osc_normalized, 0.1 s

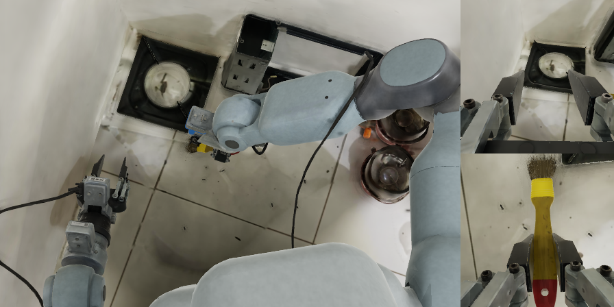R 375 22 116, 5 12 -99, 90 -44 0, 18. L 348 239 292, 84 -22 -50, -25 -97 0, 42. Camera 106 40 1459, 19 -3 -98, -15 -99 0

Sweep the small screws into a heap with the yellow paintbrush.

[-0.007, -0.031, -0.011, -0.004, 0.000, 0.013, 1.00, 0.000, 0.000, 0.000, 0.000, 0.000, 0.000, 0.16]
